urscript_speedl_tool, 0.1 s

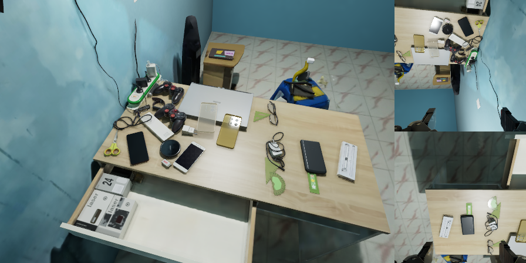R 430 336 121, 13 87 48, -97 0 26, 88. L -191 56 183, 4 60 80, -99 -9 12, 88. Camera 762, 0 78 63, 100 -1 0

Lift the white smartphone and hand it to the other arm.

speedl(in_tool([0.000, 0.000, 0.000, 0.00, 0.00, 0.00]), a=5) # right
rq_move(0) # right
speedl(in_tool([-0.078, 0.008, 0.332, 0.18, 0.40, 0.12]), a=5) # left
rq_move(0) # left
